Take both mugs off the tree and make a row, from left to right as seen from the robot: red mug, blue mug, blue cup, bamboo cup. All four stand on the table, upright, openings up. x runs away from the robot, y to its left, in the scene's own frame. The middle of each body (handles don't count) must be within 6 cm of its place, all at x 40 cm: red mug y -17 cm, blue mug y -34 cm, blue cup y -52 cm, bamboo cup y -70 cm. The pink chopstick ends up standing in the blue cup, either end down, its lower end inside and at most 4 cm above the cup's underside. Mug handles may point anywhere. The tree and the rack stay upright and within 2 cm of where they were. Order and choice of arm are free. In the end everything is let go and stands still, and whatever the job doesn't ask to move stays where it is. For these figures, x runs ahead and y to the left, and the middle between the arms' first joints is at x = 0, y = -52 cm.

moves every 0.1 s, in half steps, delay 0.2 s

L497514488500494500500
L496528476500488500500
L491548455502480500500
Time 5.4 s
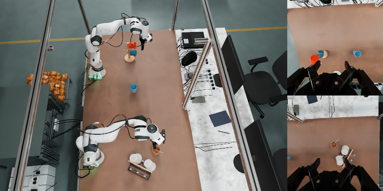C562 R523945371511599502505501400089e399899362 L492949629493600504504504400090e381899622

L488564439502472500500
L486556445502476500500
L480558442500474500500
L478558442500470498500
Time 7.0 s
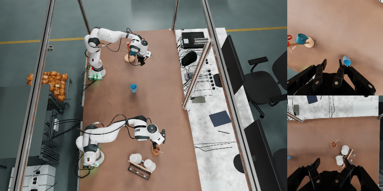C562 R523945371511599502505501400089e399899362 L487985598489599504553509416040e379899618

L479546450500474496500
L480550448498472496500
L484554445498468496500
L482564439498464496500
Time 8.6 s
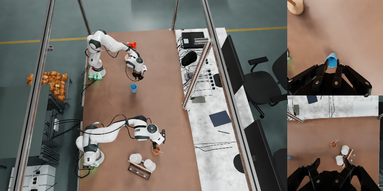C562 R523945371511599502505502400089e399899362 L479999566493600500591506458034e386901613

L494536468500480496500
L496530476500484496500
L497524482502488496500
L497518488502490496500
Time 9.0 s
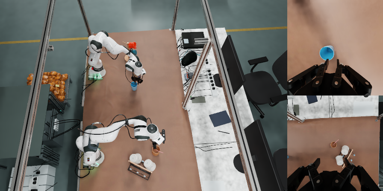C562 R523945371511599502505502400089e399899362 L478999560494600498595505468034e389902611

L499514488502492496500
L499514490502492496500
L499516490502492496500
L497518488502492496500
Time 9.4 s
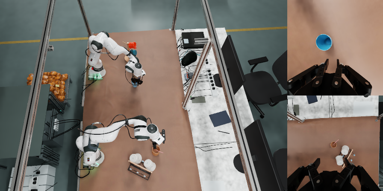C562 R523945371511599502505502400089e399899362 L478999558494600497596505472034e391903610

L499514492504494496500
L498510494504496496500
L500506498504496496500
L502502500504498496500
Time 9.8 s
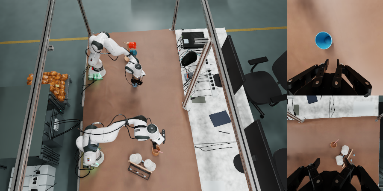C562 R523945371511599502505502400089e399899362 L477999556494600497596505474034e391903610

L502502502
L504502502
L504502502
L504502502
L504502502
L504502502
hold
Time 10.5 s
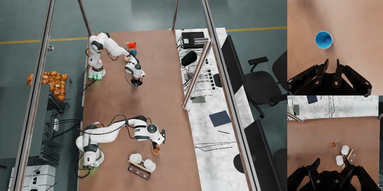C562 R523945371511599502505502400089e399899362 L477999556494600498597505475034e391903610

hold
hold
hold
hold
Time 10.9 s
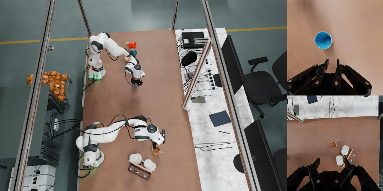C562 R523945371511599502505502400089e399899362 L478999556495600499597504475034e392903610

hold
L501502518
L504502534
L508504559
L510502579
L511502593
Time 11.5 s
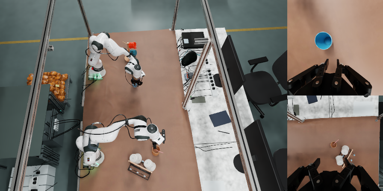C562 R523945371511599502505502400089e399899362 L478999560495600499597504476034e392903611

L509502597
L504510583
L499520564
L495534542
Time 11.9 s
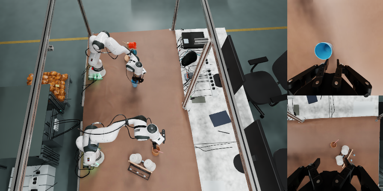C562 R523945371511599502505502400089e399899362 L481999571495600500597505477034e392903612

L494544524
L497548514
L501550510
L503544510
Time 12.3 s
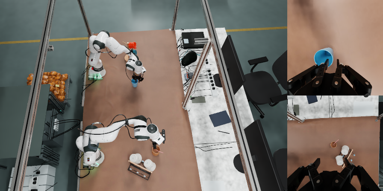C562 R523945371511599502505502400089e399899362 L480999575496600499597504477034e394904613

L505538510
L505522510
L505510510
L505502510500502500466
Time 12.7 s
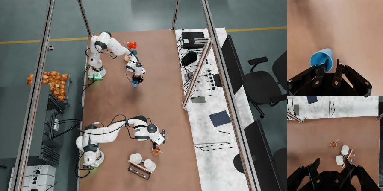C562 R523945371511599502505502400089e399899362 L479999575495600499597504476034e397906613

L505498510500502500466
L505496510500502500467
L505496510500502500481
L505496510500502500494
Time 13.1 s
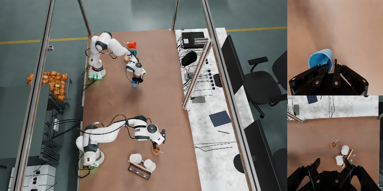C562 R523945371511599502505502400089e399899362 L479999575495600499597504476006e398906613

L505496510500502500494
L505496510500502500494
L505496508
L504496506
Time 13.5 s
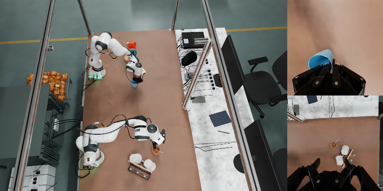C562 R523945371511599502505502400089e399899362 L480999575495600499597504476006e398906613

L504496502
L502496500
L502478500
L502460500
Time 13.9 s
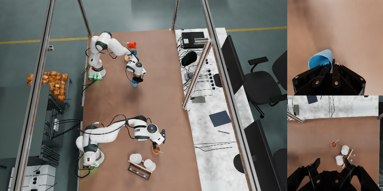C562 R523945371511599502505502400089e399899362 L480999576495600499597504476006e398906613

L502440500
L498422500
L496418500
L492424497
L490446495
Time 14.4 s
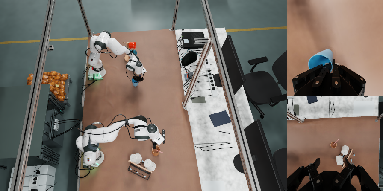C562 R523945371511599502505502400089e399899362 L481999577497600500597503475006e394904613

L489466491
L489482489494500504494
L489488489494498506494
L491490489
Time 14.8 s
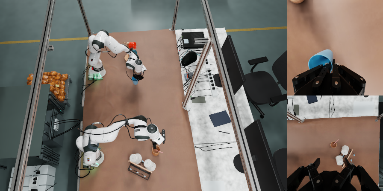C562 R523945371511599502505502400089e399899362 L481999577497600500597503475006e390903614

L491490491
L493490491
L493490491
L495490492
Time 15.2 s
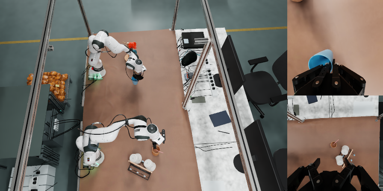C562 R523945371511599502505502400089e399899362 L481999577497600500597503475006e390903614

L495490492
L496490494
L496490496
L496490496
L498492496
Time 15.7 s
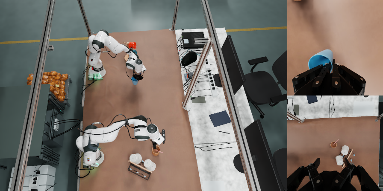C562 R523945371511599502505502400089e399899362 L480999577496600499597504476006e390902614

L498492498
L498494498
L498494498
L498494498
L498494498
L500496498
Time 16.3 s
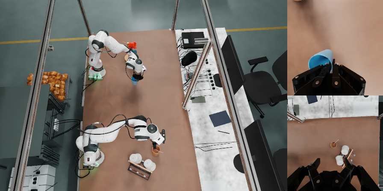C562 R523945371511599502505502400089e399899362 L480999576496600499597504476006e390902614

hold
hold
hold
hold
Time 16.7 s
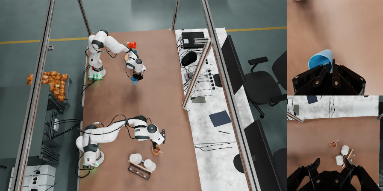C562 R523945371511599502505502400089e399899362 L480999576495600498597504476006e390902614

L499502480
L499504462500498504494
L499506434497494508494
L502510414497490510494
L506516418497490510494
L508520410499490510494
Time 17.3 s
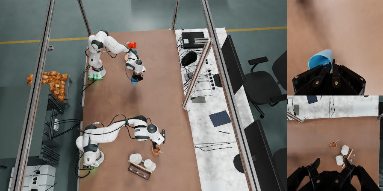C562 R523945371511599502505502400089e399899362 L479999570493600497597506476006e391903613

L509522406499490510494
L507522398499488510494
L508520420499490508494
L508518418499490508494
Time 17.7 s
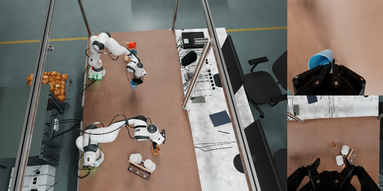C562 R523945371511599502505502400089e399899362 L478999557489599496597509479006e395905610

L508516414500490506494
L507514404500490506494
L506516418500492506494
L506518416502492504494
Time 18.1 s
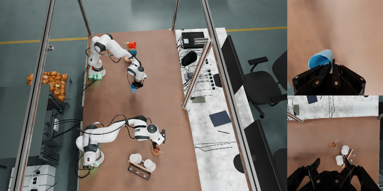C562 R523945371511599502505502400089e399899362 L478999546487599494597512481006e399908607

L508520412502492502494
L507520402502492502494
L508520420504494500494
L508524418504494498494
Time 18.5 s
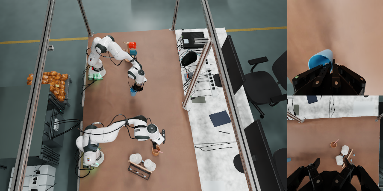C562 R523945371511599502505502400089e399899362 L478999534486599493598513482006e402910603

L510528416506494496494
L513532409506496494494
L513530431509498493494
L515536429509498491494
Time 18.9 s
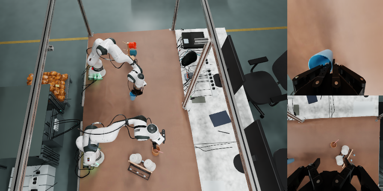C562 R523945371511599502505502400089e399899362 L477999521486599491598513484006e405914599

L517540425511498489494
L519542425511498489494
L519548425509500487494
L521552435509500487494
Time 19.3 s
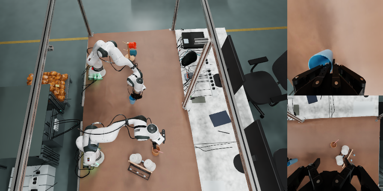C562 R523945371511599502505502400089e399899362 L476999509488599493598510483006e408918593

L522552447509498487494
L523554462509498489494
L524554472507498488494
L523554482507498490494
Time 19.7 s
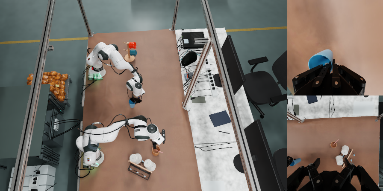C562 R523945371511599502505502400089e399899362 L476999502490599494598509482006e410922589

L523550488505496490494
L523548490505496490494
L521546491505496490494
L519544493507498490494
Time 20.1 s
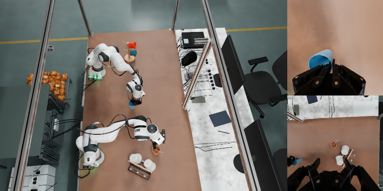C562 R523945371511599502505502400089e399899362 L476999500491599495598508482006e411924587

L517544493507498490494
L517538493507498490494
L519534493505498490494
L519530493505496490494
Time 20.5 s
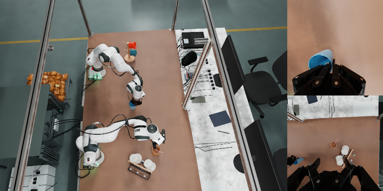C562 R523945371511599502505502400089e399899362 L476999500490599495598508482006e412926586

L518526495505496490494
L516526495505498490494
L516526495505498490494
L516526495505498490494
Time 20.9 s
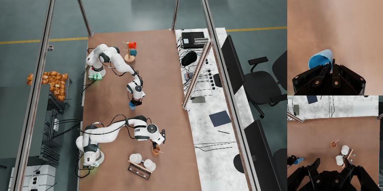C562 R523945371511599502505502400089e399899362 L477999500491599495598508482006e412926586

L516526495505498490494
L514526495507498490494
L514526497507498490494
L510524495505498492494
L510520495502498494494
L512518497502498494494
L512516497504498494494
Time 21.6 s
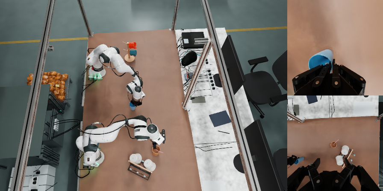C562 R523945371511599502505502400089e399899362 L477999500493600496598507482006e412926585

L510516497504498494494
L510516497504498494494
L510516497504498494494
L510516499504498494494
L510518499504498494494
L508516497
L506512496
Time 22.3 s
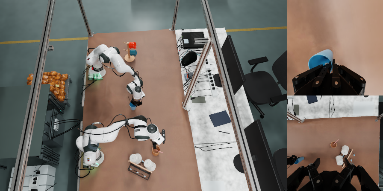C562 R523945371511599502505502400089e399899362 L478999500494600497598506483006e412927585

L506510496
L506510496
L506510496
L506510498
L508510499
L508510499
L506510498
L506510496
L506510496
L506510496
L506510498500498496525
L506510498500498498525
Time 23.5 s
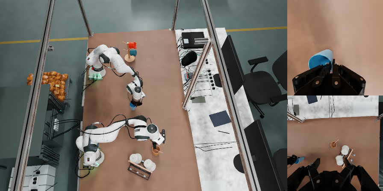C562 R523945371511599502505502400089e399899362 L478999499494600497598506483006e412927584

L504510498500500498525
L504508498502500498514
L504508498
L504508498
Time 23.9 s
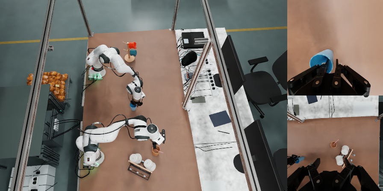C562 R523945371511599502505502400089e399899362 L478999499494600497598505483031e413927584

L502508500
L502508500
L502508500
L502506500
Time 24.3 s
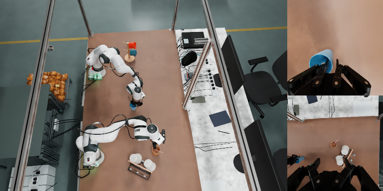C562 R523945371511599502505502400089e399899362 L479999499495600497598505483030e413927584

L502504500
L502504500
L502486500
L500470500
L500448506500498500500
L497430516
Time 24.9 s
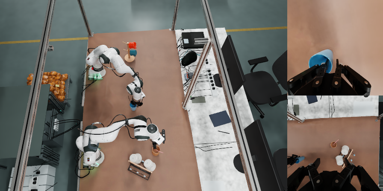C562 R523945371511599502505502400089e399899362 L479999499495600497598504483030e412927584

L491422547499492508500
L487422573497486514500
L485432597493482518500
L480446609493482520500
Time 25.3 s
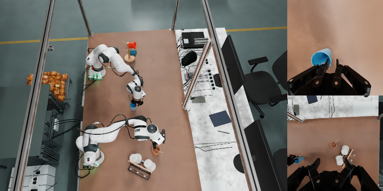C562 R523945371511599502505502400089e399899362 L482999502495600496599505487030e411923587

L472454614491482519500
L466458610491484517500
L464456606491484517500
L465454604491484515500
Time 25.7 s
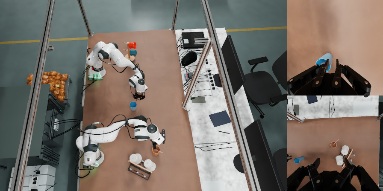C562 R523945371511599502505502400089e399899362 L484999515489599493599510497030e408918594

L464464578491490513500
L468464578491490511500
L468462580491488511500
L472460590489486511500
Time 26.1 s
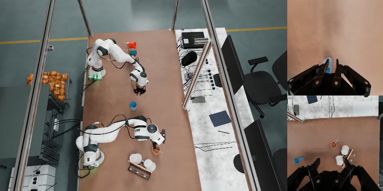C562 R523945371511599502505502400089e399899362 L484999528486598490599515505030e405913601

L473464576491490509500
L472462580491488509540
L472462580489488509540
L474458586489486509540
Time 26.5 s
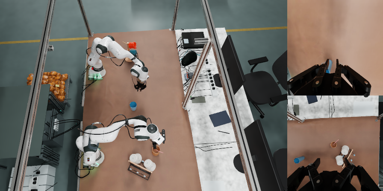C562 R523945371511599502505502400089e399899362 L485999539483598487598518513030e402909605

L473466570489490507540
L473464572489488507535
L473462574487486507523
L474460582487484507511
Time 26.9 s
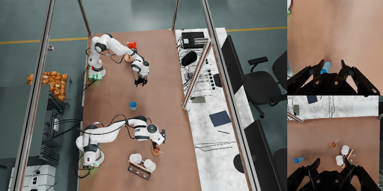C562 R523945371511599502505502400089e399899362 L487999550482597484596521520079e398907609

L473466568489488507500
L473464570488488505500
L475464570488488505500
L476462579486484505500
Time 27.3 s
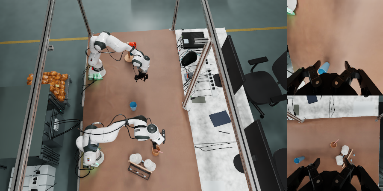C562 R523945371511599502505502400089e399899362 L488999561482596480593523527089e394904613

L474468562488488505500
L473466564486488503500
L473464566486486503500
L475462574484484503500
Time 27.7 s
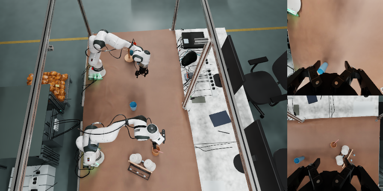C562 R523945371511599502505502400089e399899362 L489999574482595476590526535089e391902616

L474468558486488503500
L474468560486488501500
L475468562484486501500
L475464570484484501500
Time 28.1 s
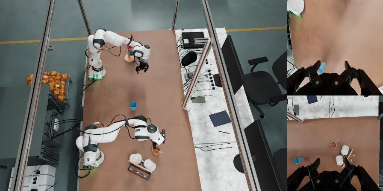C562 R523945371511599502505502400089e399899362 L490999584484595472587527541089e388901619

L474470556484488501500
L474468558484486499500
L474468558482484499500
L475466568482482499500
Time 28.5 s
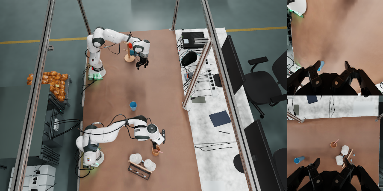C562 R523945371511599502505502400089e399899362 L491999595486594468583529548089e386900621

L474472552484488499500
L474472554482488497500
L474470554480486497500
L475468564480482497500
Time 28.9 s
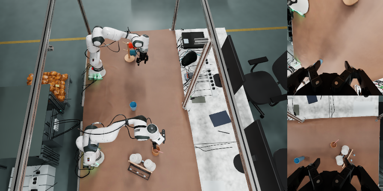C562 R523945371511599502505502400089e399899362 L491997607489593464578531554089e383900623

L474474550482486497500
L474472552480486495500
L474472554480484493500
L473470564478482492500
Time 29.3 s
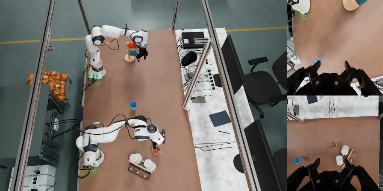C562 R523945371511599502505502400089e399899362 L491994618493591459573533560089e381899626

L473474546480486493500
L471476548478486492500
L472476550479484490500
L472474562477480490500
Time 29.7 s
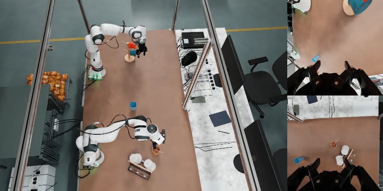C562 R523945371511599502505502400089e399899362 L490991630498589454568535565089e380899628

L473478544479486490500
L471478548479486490500
L470478550477484488500
L470478560475480486500
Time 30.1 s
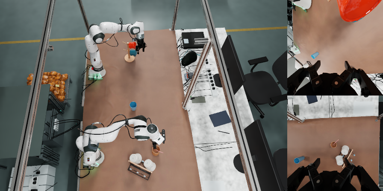C562 R523945371511599502505502400089e399899362 L488989642505585448561538569089e378899630

L473480542479484488500
L471484546477484486500
L471484548475484484500
L470486554475482484500
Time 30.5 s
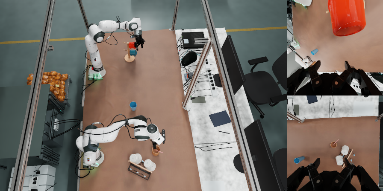C562 R523945371511599502505502400089e399899362 L485988652512582444556541572089e377899632

L466490562473480484500
L470494558473482484500
L474496548475484484500
L479500539479488484500
